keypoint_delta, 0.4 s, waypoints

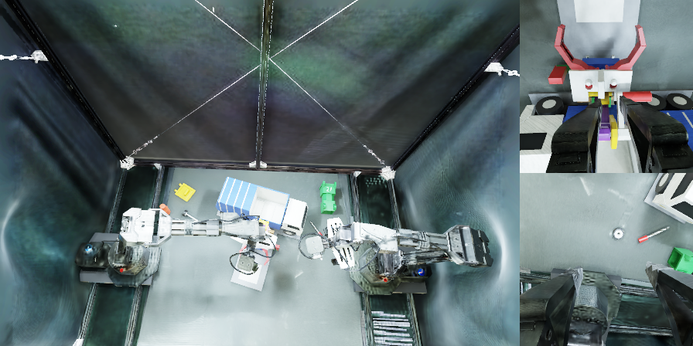R 268 1023 228, -11 99 2, -19 -5 98, 63. L 19 1112 279, 1 100 6, -97 -1 24, 18. Camera 1257, 3 90 44, 100 -3 0

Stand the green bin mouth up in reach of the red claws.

R515506586558505532485496509 L348479458512502471503499505
